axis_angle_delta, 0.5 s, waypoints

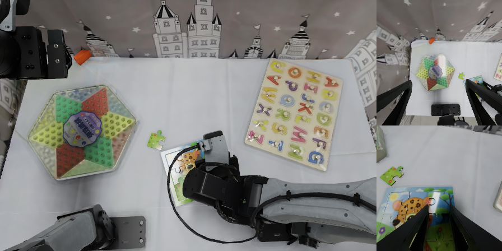R 172 -26 21, 69 18 -70, 26 -97 0, 39. L 271 271 314, 47 0 -88, 0 -100 0, 98. Camera 10 38 684, 35 -3 -94, -4 -100 1

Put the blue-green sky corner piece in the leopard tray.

right position: 0.0 -0.1 -0.2; rotation: -0.95 0.31 0.00 0.4; gripper: 3.7
left position: 0.0 0.0 0.0; rotation: -0.38 -0.26 0.89 0.1
